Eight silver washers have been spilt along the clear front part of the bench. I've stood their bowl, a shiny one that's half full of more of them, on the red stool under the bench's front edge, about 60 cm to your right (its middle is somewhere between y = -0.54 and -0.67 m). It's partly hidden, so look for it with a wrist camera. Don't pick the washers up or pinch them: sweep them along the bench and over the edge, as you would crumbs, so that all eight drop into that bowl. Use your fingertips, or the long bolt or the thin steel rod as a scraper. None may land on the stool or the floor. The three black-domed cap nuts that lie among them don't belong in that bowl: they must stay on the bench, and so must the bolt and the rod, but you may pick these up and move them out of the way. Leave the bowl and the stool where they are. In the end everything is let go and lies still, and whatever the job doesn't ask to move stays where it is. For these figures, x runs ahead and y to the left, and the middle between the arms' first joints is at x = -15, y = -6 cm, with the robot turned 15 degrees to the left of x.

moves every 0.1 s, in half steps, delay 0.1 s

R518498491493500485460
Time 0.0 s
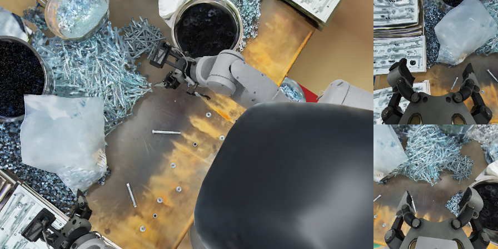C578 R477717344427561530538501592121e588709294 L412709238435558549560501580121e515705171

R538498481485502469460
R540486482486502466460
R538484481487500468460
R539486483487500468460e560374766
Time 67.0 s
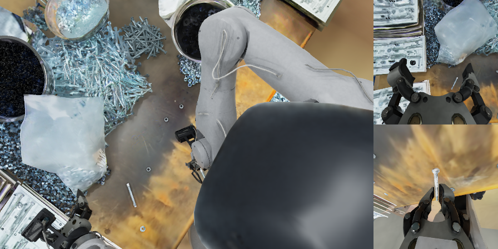C578 R507762271487599490589516543011e520642331 L412709238435558549560501580121e515705171

R457502439496492505500
R456502438497492507500
R456500438497492507500
R457500439496492505500
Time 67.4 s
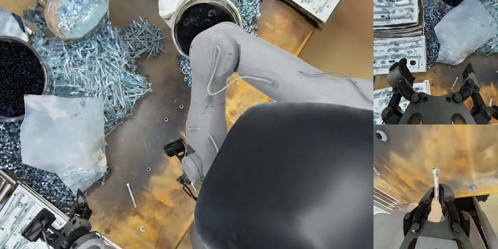C578 R499763260484598487586520547011e515645323 L412709238435558549560501580121e515705171

R456500438496492505500
R457500439497492507500
R456500438497492507500
R455500436496492505500
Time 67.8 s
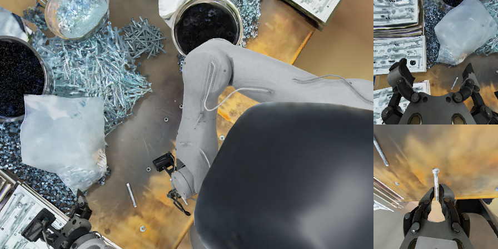C578 R490763249481597485582524552011e511648315 L412709238435558549560501580121e515705171

R456498438496492505500
R457500439497492507500
R456500438497492507500
R459500438496494505500e498532466
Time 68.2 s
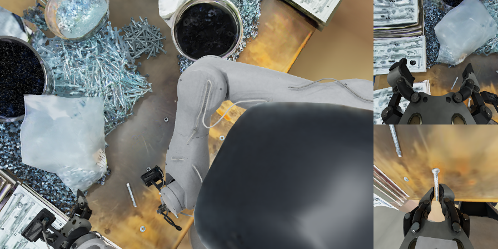C578 R482763237479596482578528556011e509651307 L412709238435558549560501580121e515705171

R456500438496494505500e500538469
R456500438496494505500
R458498437494494506500
R458500437496492505500
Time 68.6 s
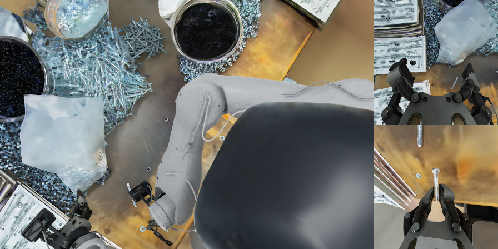C578 R473763226476595478574532559011e508656300 L412709238435558549560501580121e515705171

R460500440497492507500e506540461
R462498446497494507500e510544468
R478502462
R480504468497498502500
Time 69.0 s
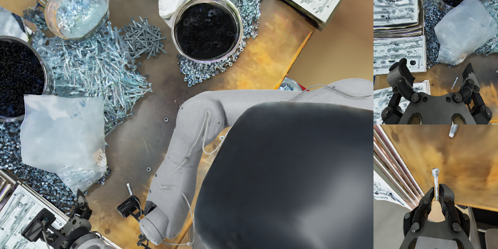C578 R466763215474593476570536562011e509662292 L412709238435558549560501580121e515705171

R482506471
R484508475499496503500e513534483
R487506480e514538489
R493506481
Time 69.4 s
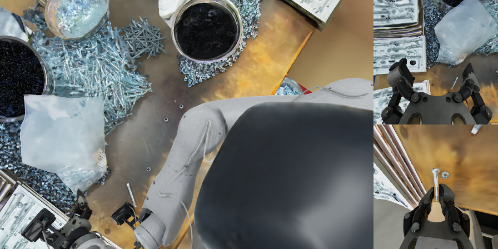C578 R462763210473593474567537564011e510665287 L412709238435558549560501580121e515705171

R492506486497500499500
R492504486
R493504488499498503500e509520492
R493504488e512524493
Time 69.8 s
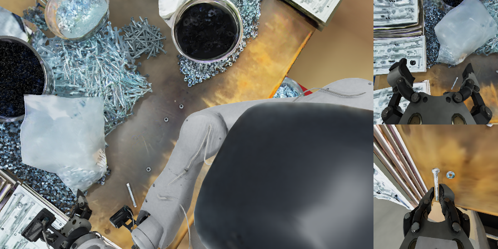C578 R460764208473592473567538564011e511668285 L412709238435558549560501580121e515705171

R497504488
R496502498
hold
hold
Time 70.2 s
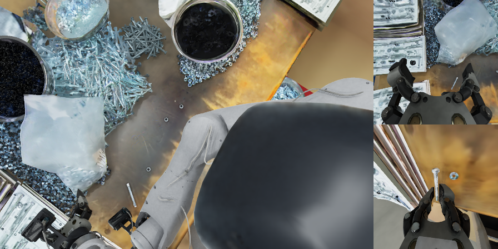C578 R459765206473592473567539564011e513671284 L412709238435558549560501580121e515705171

hold
R499516498
R499530498
R503530501
R502520499
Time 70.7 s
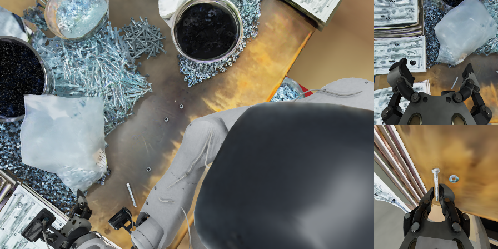C578 R459768206473592473567539564011e513672282 L412709238435558549560501580121e515705171

R510508508502500496500e510518505
R520502521507500493500e508516516
R536504534510502486500
R544504543515502483500
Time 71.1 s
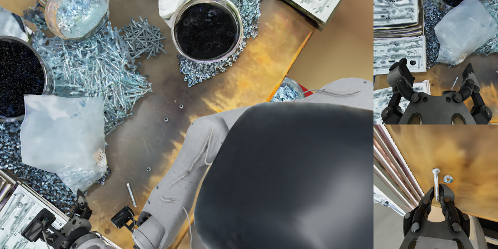C578 R462769208476594476568534565011e515674283 L412709238435558549560501580121e515705171

R550502554519500481500
R550502558519500481500
R543502551515502483500
R543502551515500483500
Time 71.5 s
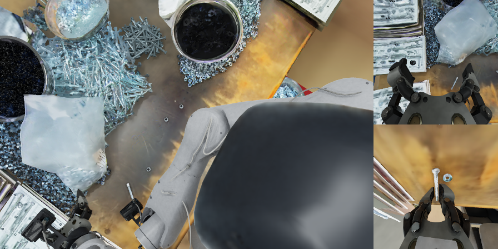C578 R472769218489599488571516568011e514674288 L412709238435558549560501580121e515705171

R548502555517500482500e485472514
R543502551517500485500e482464509
R539502558513496494500
R545502557506496499500
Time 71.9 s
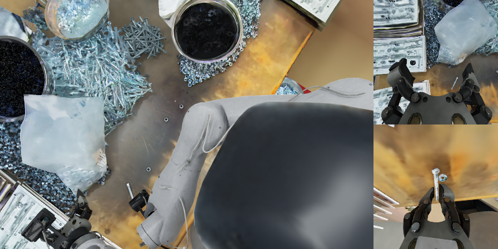C578 R482770227500600498572501569011e513670292 L412709238435558549560501580121e515705171

R547502556
R547502556e492464552
R550502558500498500500e491456550
R545500564503494501500
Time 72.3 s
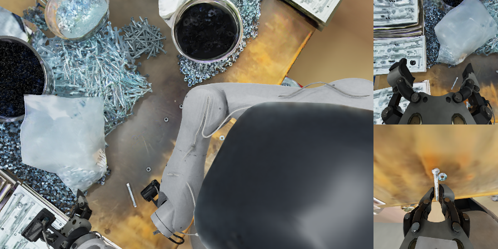C578 R491770236501600498572501570011e513667301 L412709238435558549560501580121e515705171

R545500561503494501500
R546500559502494499500
R547502556e502468537
R545502557500496500500e500462533
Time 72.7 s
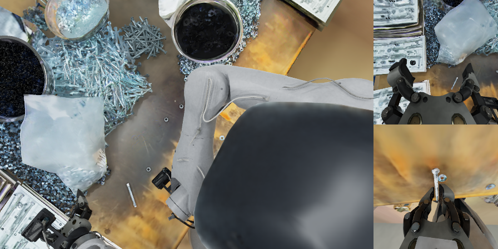C578 R501770247501600499569500573011e513662311 L412709238435558549560501580121e515705171

R549500564503490501500
R544500560503492501500
R546500559502492499500
R545500561502488499500
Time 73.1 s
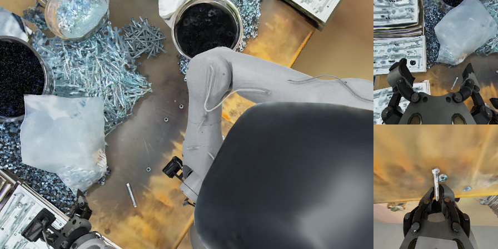C578 R509770257500600500564500577011e514656318 L412709238435558549560501580121e515705171

R543500558502488499500e511472533
R542500559500486500500e510468531
R543500565502482499500
R539500563502484499500
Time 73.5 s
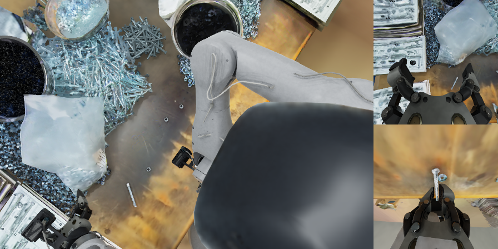C578 R518770268500600499555501583011e517652324 L412709238435558549560501580121e515705171

R535500563502486499500
R536500569502486499500
R534500566502488499500
R535498568502494499500
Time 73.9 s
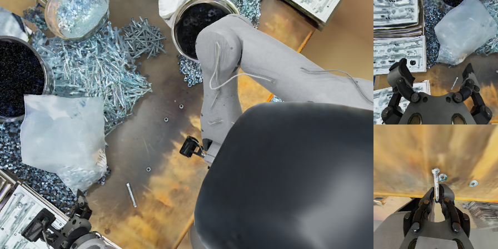C578 R525770279500600500545500589011e520646330 L412709238435558549560501580121e515705171

R533498571502496499500
R531500568
R528500567
R531498568
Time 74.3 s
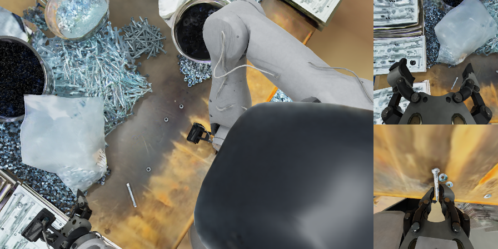C578 R531770292500600500542500591011e524641336 L412709238435558549560501580121e515705171

R530498566502504499500
R530498566500510500500
R532498570500512500500
R531500568502512499500
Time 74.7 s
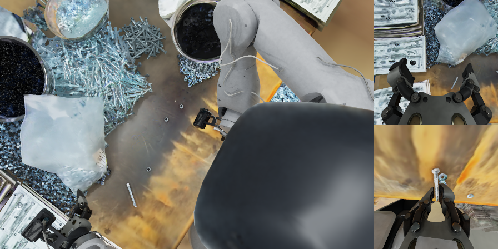C578 R536770305500600499545500589011e530637341 L412709238435558549560501580121e515705171

R531500565502516499500
R532500567500520500500
R534498566502520499500
R536498565503520501500
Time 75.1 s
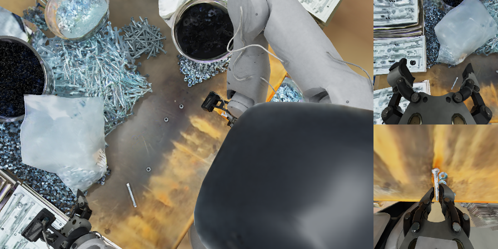C578 R543770317501600499554500584011e537633346 L412709238435558549560501580121e515705171

R538500564501520502500
R540500560500520500500
R542500559502514499500
R544500560503510501500
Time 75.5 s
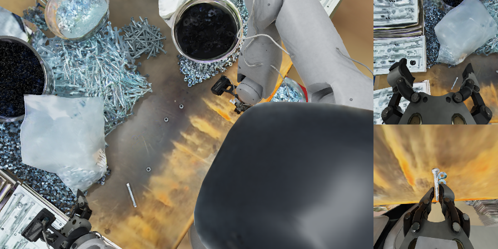C578 R550770328501600499564500577011e544631351 L412709238435558549560501580121e515705171

R543500558502508499500
R546498559500504500500
R546498559501498502500
R549500556
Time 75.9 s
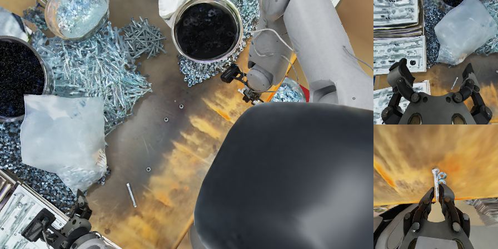C578 R559770339500600499566501575011e550629353 L412709238435558549560501580121e515705171

R547500556502494499500
R547500560502490499500
R545500557502492499500
R531500542502510499500
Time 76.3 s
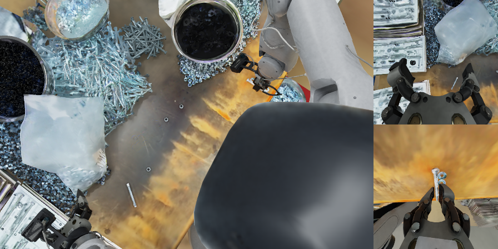C578 R568770350500600500562500579011e553629354 L412709238435558549560501580121e515705171

R519500526502528499500
R510500520500536500500
R508500516499536503500e542494511
R508500516501536502500e544494510
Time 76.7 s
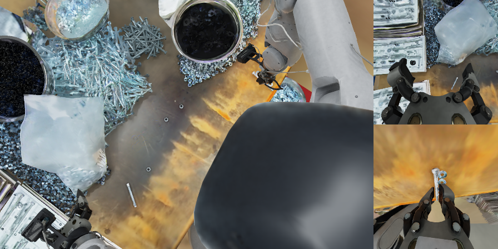C578 R572770355501600500575499566011e558629355 L412709238435558549560501580121e515705171

R508500514501538502500
R507498515501538502500
R508498514501538502500
R511500514500536500500
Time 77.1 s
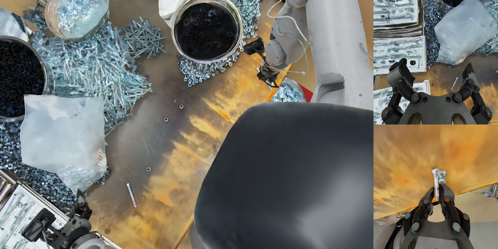C578 R573770357501600500590500544011e565628357 L412709238435558549560501580121e515705171

R515500512500536500500
R513500513501536502500
R514500510501538502500
R515500509500538500500
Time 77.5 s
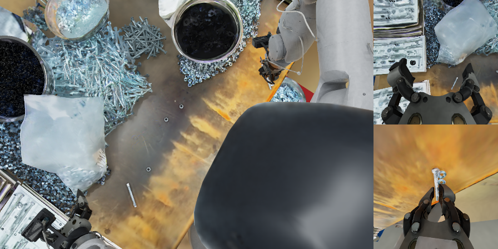C578 R576770360500600499598500519011e572628358 L412709238435558549560501580121e515705171

R516500507500536500500
R516500507501536502500
R515500505501538502500
R517500504500538500500
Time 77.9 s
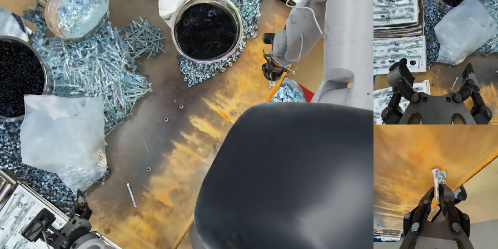C578 R579770361500600500600500493011e578627358 L412709238435558549560501580121e515705171

R517500504500536500500
R517500504500536500500
R517500501500538500500
R525502494501532502500
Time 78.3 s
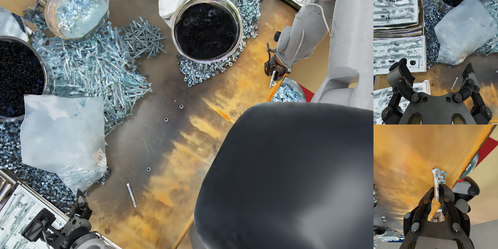C578 R582769361500600499594499467011e583627358 L412709238435558549560501580121e515705171

R533502489501528502500
R555502475500516500500
R568500465
R567500463
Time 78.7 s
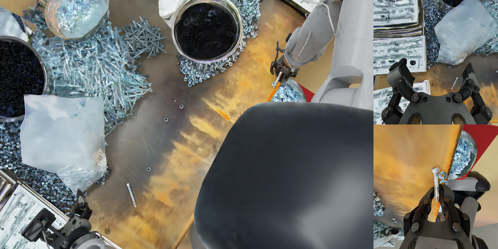C578 R590770359499600500588501453011e587627357 L412709238435558549560501580121e515705171

R540486477
R517472489
R486468511
R467470523
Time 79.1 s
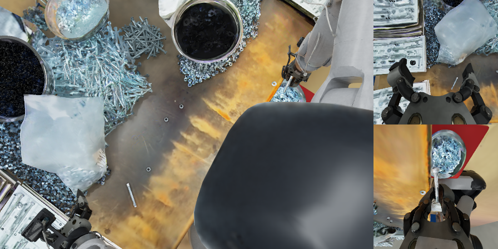C578 R597766355500600499588500453011e586625357 L412709238435558549560501580121e515705171

R457472529
R461476524
R469482519
R466476521
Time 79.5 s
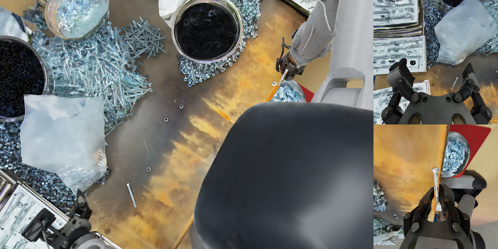C578 R590761359500600500588500453011e582620356 L412709238435558549560501580121e515705171

R456468528
R465478524
R486492511
hold
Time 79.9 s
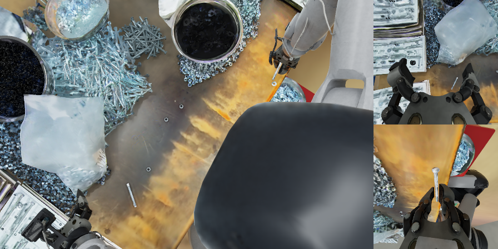C578 R584757363499600500588500453011e579616355 L412709238435558549560501580121e515705171

hold
R489508483500488500500
R476516465500474500500
R481512469497482499500
R484512475497484499500
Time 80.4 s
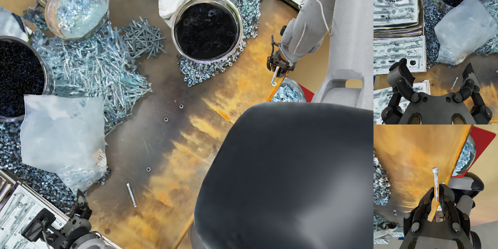C578 R581759360500600500593500462011e578617355 L412709238435558549560501580121e515705171

R484512475500480500500
R482514471500480500500
R490508480500490500500
R493506485500492500500
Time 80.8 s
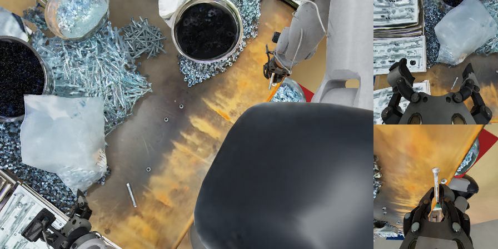C578 R578761355500600500596500474011e576619356 L412709238435558549560501580121e515705171

R492506486500490500500
R490506485500490500500
R492506486500490500500
R493506485500492500500
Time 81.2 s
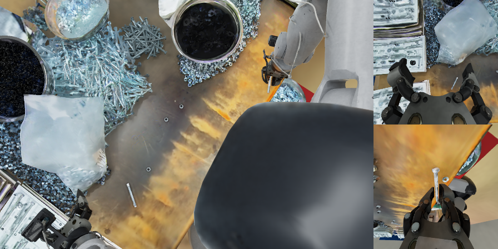C578 R576762353500600500598500480011e574620356 L412709238435558549560501580121e515705171

R493506488500492500500
R494506487499492498500
R495504492
R499502494
